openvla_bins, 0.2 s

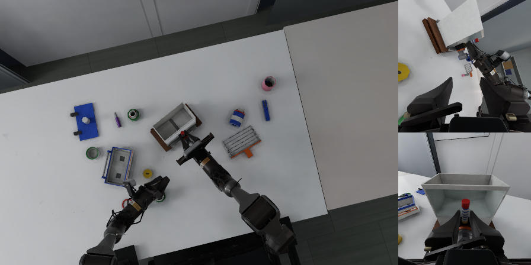R -56 13 1402, -60 -69 40, 77 -63 8, 21. L -132 173 1374, 65 -65 39, 47 -7 -88, 60. Camera 1499, 0 -15 -99

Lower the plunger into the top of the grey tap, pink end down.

134 134 123 128 128 128 52 128 128 128 128 128 128 154
